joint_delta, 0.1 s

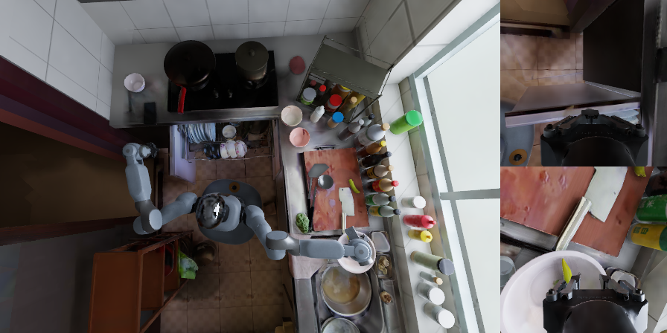R joints -47 -68 -42 59 62 25 -77, 9 -802 126, 12 -40 -91, 58 -71 40, 32. L joints 44 77 -2 -99 110 10 -77, 289 460 55, 30 8 -95, 92 24 31, 0. Camera 62 -198 1366, 18 5 -98, 20 -98 -1

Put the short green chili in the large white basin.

R445492546511535441498502
